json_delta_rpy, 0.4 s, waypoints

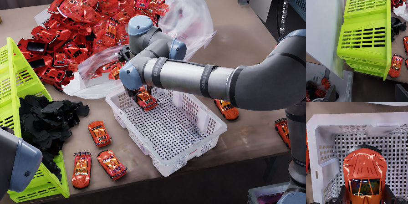R 623 -134 154, 0 0 -100, 17 -99 0, 58. L 373 363 425, 49 0 -87, 1 -100 0, 87. Camera -219 214 1095, 62 -29 -73, -42 -91 0

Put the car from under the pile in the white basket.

{"right": {"position": {"x": -0.7, "y": -0.6, "z": -96.6}, "rotation": {"roll": 0.0, "pitch": 0.1, "yaw": -0.1}, "grip": 0.34}}
